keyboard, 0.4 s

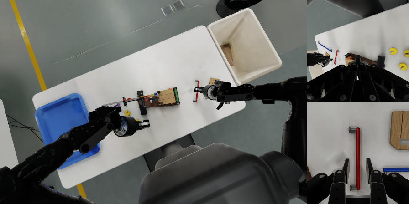R 277 868 177, -7 96 28, 98 12 -15, 30. L -31 688 -23, 51 86 -2, -84 50 -19, 0. Camera 926, 0 99 12, 100 0 0

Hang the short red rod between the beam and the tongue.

R> a2 f19 w4
